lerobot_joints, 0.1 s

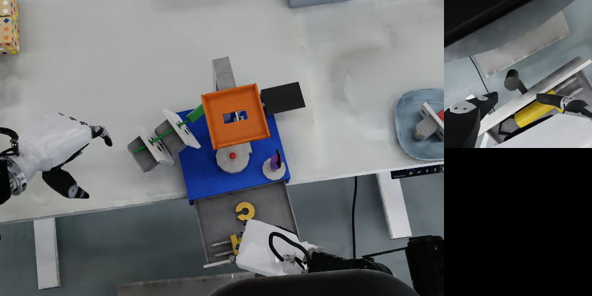R joints 56 -26 -18 110 -128 5 -27, 212 -35 69, -14 7 -99, 43 90 1, 41, tips -15 114 193, -15 180 201, -26 128 150, -48 134 144, -69 139 137. L joints -62 66 -2 -102 83 -5 -1, 368 221 193, -26 -58 -77, 91 -40 0, 83, tips 57 104 193, 57 206 200, 60 136 146, 80 139 136, 101 145 128. Camera 95 35 1181, 29 -1 -96, -5 -100 0
{"right_j1.pos": 56.3, "right_j2.pos": -25.5, "right_j3.pos": -17.7, "right_j4.pos": 110.3, "right_j5.pos": -128.0, "right_j6.pos": 5.3, "right_j7.pos": -27.1, "right_grip.pos": 43, "right_thumb_x.pos": -15.0, "right_thumb_y.pos": 113.8, "right_thumb_z.pos": 192.8, "right_index_x.pos": -15.4, "right_index_y.pos": 180.3, "right_index_z.pos": 200.9, "right_middle_x.pos": -26.3, "right_middle_y.pos": 127.7, "right_middle_z.pos": 149.8, "right_ring_x.pos": -47.8, "right_ring_y.pos": 134.2, "right_ring_z.pos": 143.6, "right_little_x.pos": -68.8, "right_little_y.pos": 139.5, "right_little_z.pos": 137.5, "left_j1.pos": -62.4, "left_j2.pos": 65.9, "left_j3.pos": -2.2, "left_j4.pos": -102.1, "left_j5.pos": 82.7, "left_j6.pos": -5.2, "left_j7.pos": -1.2, "left_grip.pos": 85, "left_thumb_x.pos": 56.6, "left_thumb_y.pos": 104.3, "left_thumb_z.pos": 193.2, "left_index_x.pos": 57.0, "left_index_y.pos": 206.1, "left_index_z.pos": 199.7, "left_middle_x.pos": 59.8, "left_middle_y.pos": 135.5, "left_middle_z.pos": 146.3, "left_ring_x.pos": 79.8, "left_ring_y.pos": 139.4, "left_ring_z.pos": 136.4, "left_little_x.pos": 100.7, "left_little_y.pos": 144.7, "left_little_z.pos": 128.5}

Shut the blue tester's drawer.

{"right_j1.pos": 55.6, "right_j2.pos": -25.7, "right_j3.pos": -18.3, "right_j4.pos": 110.8, "right_j5.pos": -128.7, "right_j6.pos": 5.2, "right_j7.pos": -27.8, "right_grip.pos": 39, "right_thumb_x.pos": -15.0, "right_thumb_y.pos": 113.7, "right_thumb_z.pos": 192.8, "right_index_x.pos": -15.4, "right_index_y.pos": 180.4, "right_index_z.pos": 200.9, "right_middle_x.pos": -26.3, "right_middle_y.pos": 127.7, "right_middle_z.pos": 149.8, "right_ring_x.pos": -47.8, "right_ring_y.pos": 134.2, "right_ring_z.pos": 143.6, "right_little_x.pos": -68.8, "right_little_y.pos": 139.5, "right_little_z.pos": 137.5, "left_j1.pos": -62.4, "left_j2.pos": 65.9, "left_j3.pos": -2.2, "left_j4.pos": -102.1, "left_j5.pos": 82.7, "left_j6.pos": -5.2, "left_j7.pos": -1.2, "left_grip.pos": 88, "left_thumb_x.pos": 56.7, "left_thumb_y.pos": 105.0, "left_thumb_z.pos": 193.3, "left_index_x.pos": 57.1, "left_index_y.pos": 205.8, "left_index_z.pos": 199.8, "left_middle_x.pos": 59.8, "left_middle_y.pos": 135.5, "left_middle_z.pos": 146.3, "left_ring_x.pos": 79.8, "left_ring_y.pos": 139.4, "left_ring_z.pos": 136.4, "left_little_x.pos": 100.7, "left_little_y.pos": 144.7, "left_little_z.pos": 128.5}
